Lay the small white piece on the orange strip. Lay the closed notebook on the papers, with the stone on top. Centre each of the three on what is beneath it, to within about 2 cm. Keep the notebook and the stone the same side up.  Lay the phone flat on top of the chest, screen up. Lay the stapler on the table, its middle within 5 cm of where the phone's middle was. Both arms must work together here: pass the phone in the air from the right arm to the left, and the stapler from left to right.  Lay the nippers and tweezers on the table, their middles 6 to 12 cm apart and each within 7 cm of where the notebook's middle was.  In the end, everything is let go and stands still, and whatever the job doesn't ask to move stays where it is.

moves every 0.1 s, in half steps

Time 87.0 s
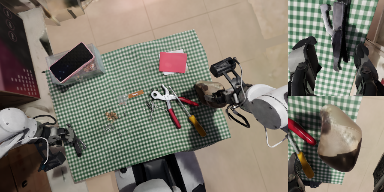C588 R575642259490598520590501543118e637551202 L423655207526589461410507456055e403536183

R499548518474500487500
R492554523482502491500
R492546514492502498500
R499540504
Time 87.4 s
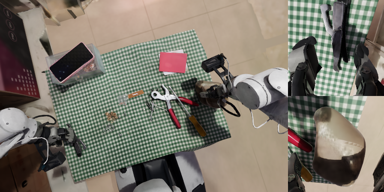C588 R575651262495599509591501542118e631560207 L423655207526589461410507456055e403536183

R499534504
R498528501
R499524502498500499500
R499514502
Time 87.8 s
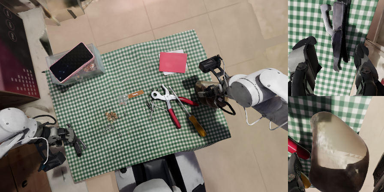C588 R575656262495600508591501542118e629563208 L423655207526589461410507456055e403536183

R499512502
R500514500
R500516500
R500512500
